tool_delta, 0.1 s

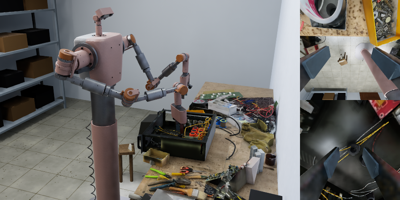R 186 831 1725, 9 100 3, 38 -1 -93, 44. L 253 740 2124, -1 100 -2, -35 -2 -94, 78. Camera 879, 0 34 94, 100 0 0

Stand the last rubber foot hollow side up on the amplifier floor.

R498501502500500500501 L500500500
